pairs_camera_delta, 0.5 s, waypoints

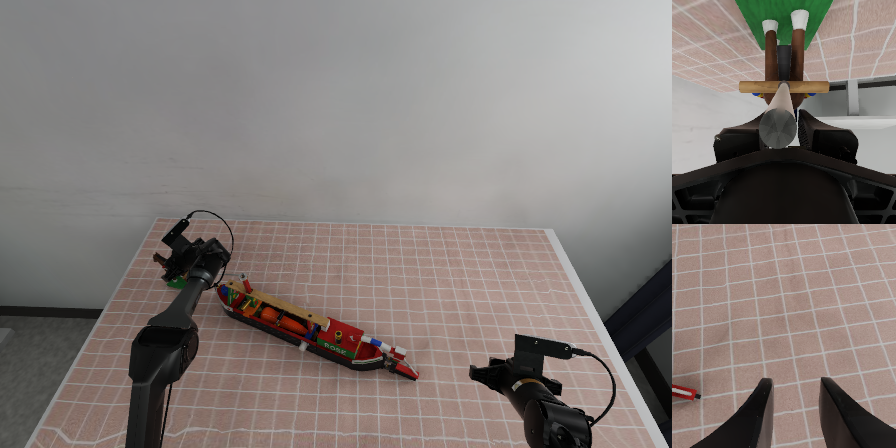R 317 270 682, 13 4 99, 98 13 -14, 24. L -460 103 997, -75 15 65, -41 67 -62, 24. Camera 890, 0 -70 -71

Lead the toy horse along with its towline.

R: position x=+0 y=+0 z=+0 rotation rx=+0.0 ry=-0.1 rz=+0.1 grip=+1 | L: position x=+18 y=+21 z=+6 rotation rx=-2.7 ry=+1.7 rz=-2.3 grip=-24
